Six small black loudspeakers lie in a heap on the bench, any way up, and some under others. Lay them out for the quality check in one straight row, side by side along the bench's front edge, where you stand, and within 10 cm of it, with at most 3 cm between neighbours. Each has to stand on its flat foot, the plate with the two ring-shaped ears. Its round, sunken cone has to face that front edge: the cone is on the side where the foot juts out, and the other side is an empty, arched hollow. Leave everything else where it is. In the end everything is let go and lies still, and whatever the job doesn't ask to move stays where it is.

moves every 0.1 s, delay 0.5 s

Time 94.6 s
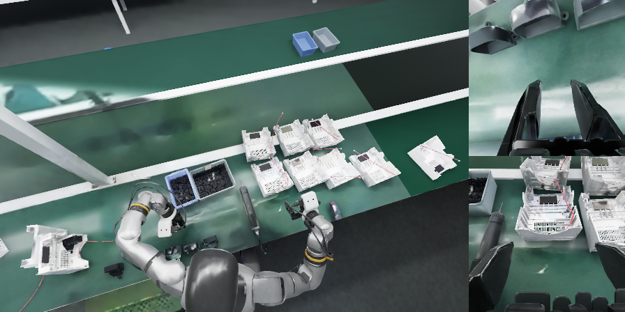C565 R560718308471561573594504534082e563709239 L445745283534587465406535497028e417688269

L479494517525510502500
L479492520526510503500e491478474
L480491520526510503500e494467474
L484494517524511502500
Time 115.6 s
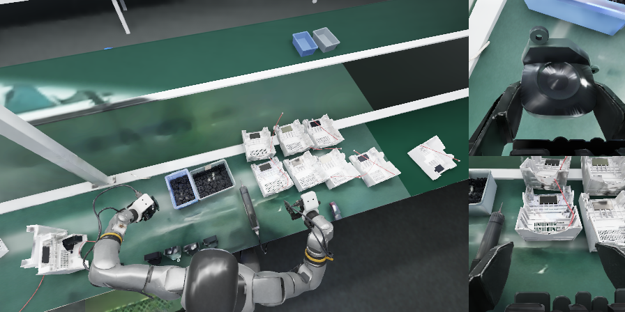C565 R560718308471561573594504534082e563709239 L411741305520585549569523431058e412672249

L471489511505503527490
L471489511505502527490
L472485512506502527490
L472487510505502527490
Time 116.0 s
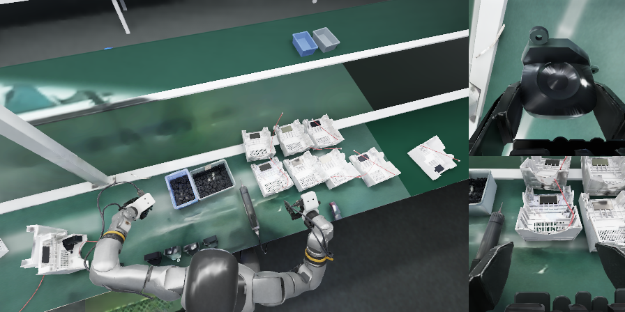C565 R560718308471561573594504534082e563709239 L402741308496587549556542429058e410675248

L473482509505502527490
L476477510507503527490
L479469509508503526490
L483464510508504525490
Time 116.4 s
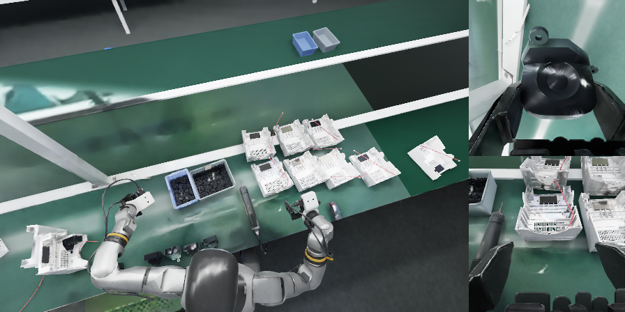C565 R560718308471561573594504534082e563709239 L393738311473580553541560431058e409681246

L484460510508504526490
L485461509508504526490
L489460509508504526490
L492458509508505525490
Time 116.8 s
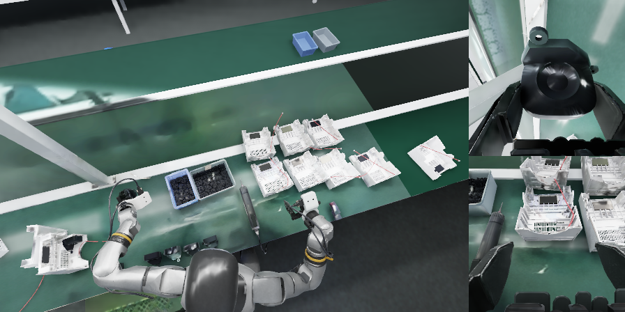C565 R560718308471561573594504534082e563709239 L385733313453566558520573434058e408683247

L496459508508507525490
L499460507507508525490
L502464505506508525490
L504464505506508525490
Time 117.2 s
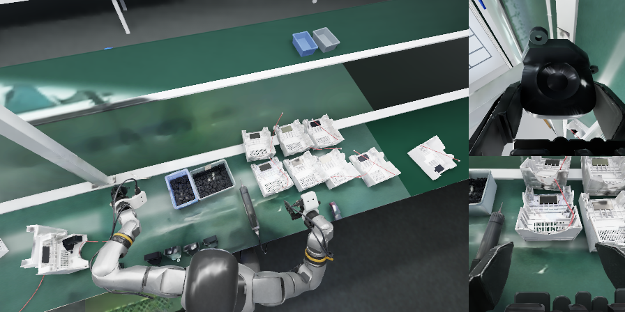C565 R560718308471561573594504534082e563709239 L380724315440549563500579438058e408681247

L508469504505510524490
L511473503503511524490
L515478502501512523490
L517481501500513523490
